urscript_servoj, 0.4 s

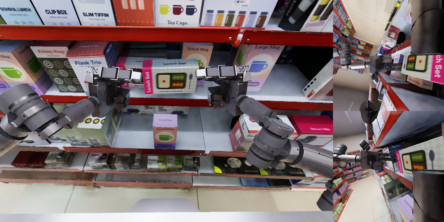R joints 142 -78 17 93 -12 -69 -21, 503 -128 193, -2 100 3, -44 -3 90, 162, tips -102 4 163, -215 -171 110, -196 -199 109, -51 -80 41, -35 -101 42. L joints -143 -68 -37 105 -7 -67 43, 481 86 196, -14 -99 5, 50 -11 -86, 168, tips -106 4 160, -207 188 104, -184 212 103, -47 84 40, -29 104 40. Torso joints 15. Base. Camera 35 -1 560, 66 -2 -75, -1 -100 1
servoj([2.4810, -1.3593, 0.2920, 1.6233, -0.2041, -1.1981, -0.3647]) # right
rq_move(0) # right
set_thumb([-0.102, 0.004, 0.163]) # right
set_index([-0.215, -0.171, 0.110]) # right
set_middle([-0.196, -0.199, 0.109]) # right
set_ring([-0.051, -0.080, 0.041]) # right
set_little([-0.035, -0.101, 0.042]) # right
servoj([-2.4939, -1.1895, -0.6373, 1.8401, -0.1247, -1.1672, 0.7459]) # left
rq_move(0) # left
set_thumb([-0.106, 0.004, 0.160]) # left
set_index([-0.207, 0.188, 0.104]) # left
set_middle([-0.184, 0.212, 0.103]) # left
set_ring([-0.047, 0.084, 0.040]) # left
set_little([-0.029, 0.104, 0.040]) # left
set_torso([0.015])
set_base([0.000, 0.000, 0.0000])

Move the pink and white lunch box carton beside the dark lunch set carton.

servoj([2.5380, -1.5913, 0.2014, 1.4199, -0.2307, -1.2454, -0.2825]) # right
set_thumb([-0.101, 0.004, 0.163]) # right
set_ring([-0.051, -0.080, 0.042]) # right
servoj([-2.4689, -0.8908, -0.6922, 1.9589, -0.2918, -1.0345, 0.7584]) # left
set_thumb([-0.105, 0.004, 0.160]) # left
set_middle([-0.184, 0.213, 0.104]) # left
set_base([0.000, 0.000, 0.0022])
